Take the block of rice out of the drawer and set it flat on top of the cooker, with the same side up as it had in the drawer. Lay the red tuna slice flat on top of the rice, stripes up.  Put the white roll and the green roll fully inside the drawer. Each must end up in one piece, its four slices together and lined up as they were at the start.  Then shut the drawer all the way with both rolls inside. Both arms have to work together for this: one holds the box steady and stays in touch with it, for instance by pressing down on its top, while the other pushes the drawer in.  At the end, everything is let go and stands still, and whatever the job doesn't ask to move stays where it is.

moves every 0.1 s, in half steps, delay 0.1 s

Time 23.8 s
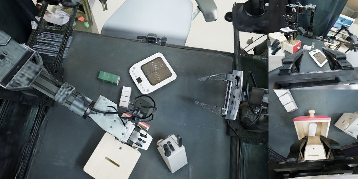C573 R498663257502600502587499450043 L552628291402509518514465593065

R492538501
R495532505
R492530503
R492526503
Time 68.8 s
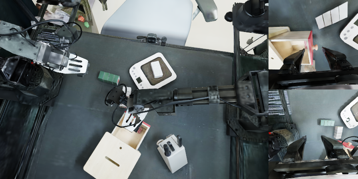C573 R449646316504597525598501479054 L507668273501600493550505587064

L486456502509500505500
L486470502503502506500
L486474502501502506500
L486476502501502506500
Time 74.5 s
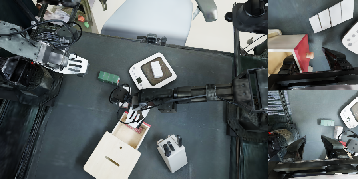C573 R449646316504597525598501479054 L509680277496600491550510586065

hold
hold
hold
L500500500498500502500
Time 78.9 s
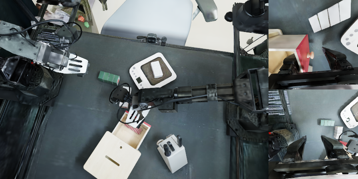C573 R449646316504597525598501479054 L509679277496600492550509586065

L497494496
L498494498
L498496498
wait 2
L500496500
hold
L502502502500502500500
L506504499498504500500
L506508501
L508512501
L510516500
L510518502
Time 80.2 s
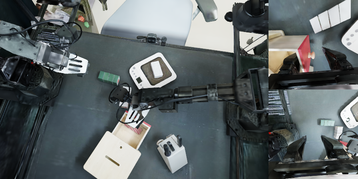C573 R449646316504597525598501479054 L508679276495599491551510586065

L510518502
L512516502
L512516502
L512516502
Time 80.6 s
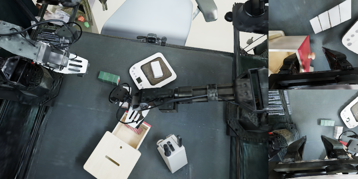C573 R449646316504597525598501479054 L508679276494599491551511585065

L512516502
L512516502
L510514500
L507510503
L504506501
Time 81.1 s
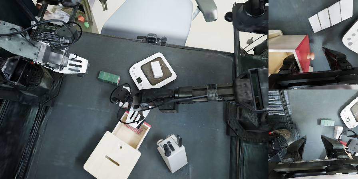C573 R449646316504597525598501479054 L509680276495599491551510585065

L502506502
L502504502
L502504500
hold
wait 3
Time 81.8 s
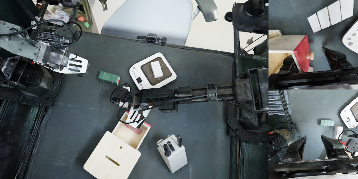C573 R449646316504597525598501479054 L509681277496600491551510585065

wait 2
L492500487498500502500
L482502474494500503500
L474500461493500505500
L467496454491498507500
L472490462495498509500
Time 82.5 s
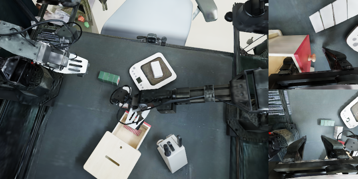C573 R449646316504597525598501479054 L508682274496599488552512584065

L480490477497498507500
L484488486
L487488492
L492468503504498501500
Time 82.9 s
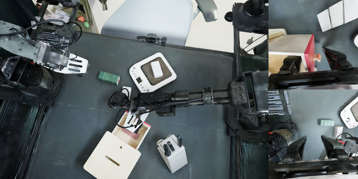C573 R449646316504597525598501479054 L507682271495599486552515584065

L500448516508498501500
L502410516512500498500
L495372509512500500500
L492346501512498500500
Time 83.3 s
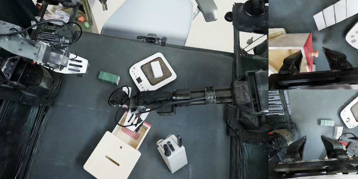C573 R449646316504597525598501479054 L508676273499600491552509585065

L493342497512498500500
L486378472510498500485
L477420455507498503485
L479454457505496503491
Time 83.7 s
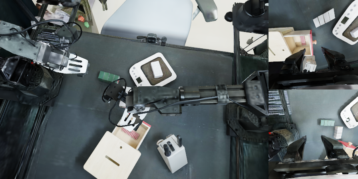C573 R449646316504597525598501479054 L507655273501600497553502585055

L482486460502498502484
L483498468502500502485
L483500468502500502491
L484500472
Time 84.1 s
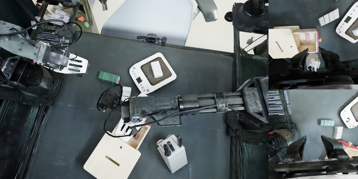C573 R449646316504597525598501479054 L504653266501600498552501585037

L488498475
L489496479500498502491
L489496483500500502491
L489496481500500502495
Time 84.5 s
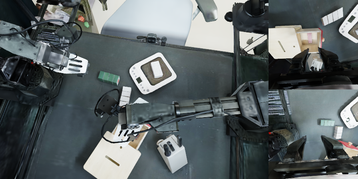C573 R449646316504597525598501479054 L503654263501600498552501585030

L489498479
L489496479
L492494485
L495494491
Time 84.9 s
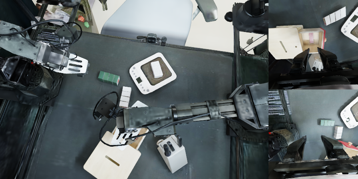C573 R449646316504597525598501479054 L502654261501600498552501585028

L495492495
L497492494
L497494496
L499494496
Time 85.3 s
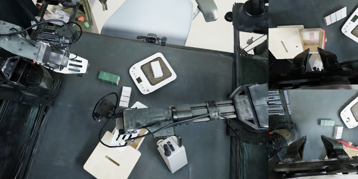C573 R449646316504597525598501479054 L501654260501600498552501585028

L500496498
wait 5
L498522500498500502500
L498548498496500503500
L500570498
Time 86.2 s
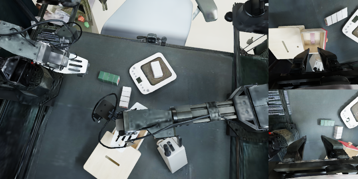C573 R449646316504597525598501479054 L501655260499600498552502585028

L504576497496500501500
L504570501
L506566501
L508558501
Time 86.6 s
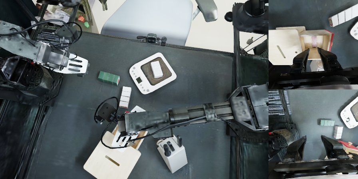C573 R449646316504597525598501479054 L500665259496600496552505585028

L508552501
L509544503
L509540503
L510538502
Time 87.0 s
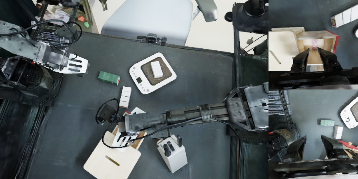C573 R449646316504597525598501479054 L499670258496600496552505585028

L509536503
L510536502
L509536503
L510532500
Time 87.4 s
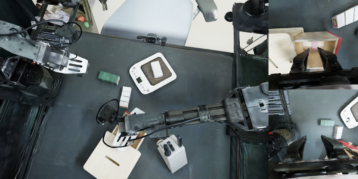C573 R449646316504597525598501479054 L499673259496600496552505585027

L510526498
L510522500
L510520500
L510520502
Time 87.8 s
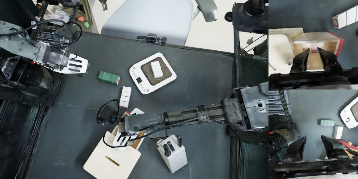C573 R449646316504597525598501479054 L499675259496600496553505585027

L510516500
L510516500
L508514501
L508514499
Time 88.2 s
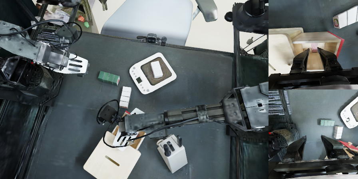C573 R449646316504597525598501479054 L499675259496600496552506585027

L508514499
L508514499
L508514501
L508514499
L508514499
L508514499
L508514501
L508514499
L506504499
L504496499
L508496501
L509494503
L504496501
L502498502
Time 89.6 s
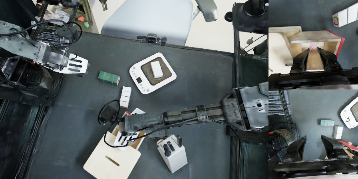C573 R449646316504597525598501479054 L501676259499600496552504585027

L500500502
L498504500
L500506500
L500508500
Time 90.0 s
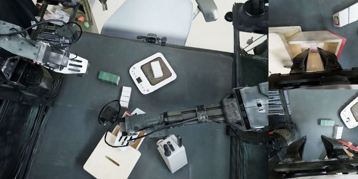C573 R449646316504597525598501479054 L501677259499600496552504585027

L502506502
L502504502
L502504502
L502504502
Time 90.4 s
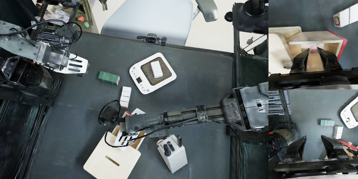C573 R449646316504597525598501479054 L501677259498600496552505585027

L504504501
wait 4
L500504500
L498508500
L498512500
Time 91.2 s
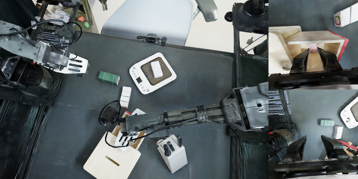C573 R449646316504597525598501479054 L501678259498600496552504585027

L498514500
L498512502
L500512502
L500514500
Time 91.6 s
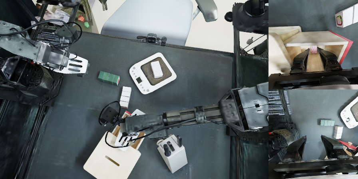C573 R449646316504597525598501479054 L501679258498600496552505585027

L500516502
L500514502
L500514502
L500514502
L500514502
L500512500
L500512500
